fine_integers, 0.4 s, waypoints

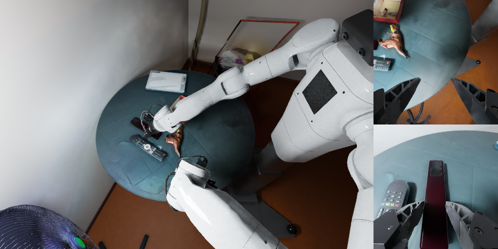R 621 -122 14, 51 -29 -81, -50 -87 -1, 47. L 366 150 120, -14 -34 -93, -92 39 0, 69. Camera 398 336 753, 3 -57 -82, -100 -5 0
62085,-12212,1442,27486,-7399,9013,4693,36592,15016,11958,15538,-23427,2994,6910

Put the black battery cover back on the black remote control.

62012,-12202,1369,27488,-7399,9010,6220,36583,15032,11946,15535,-23434,2992,7037
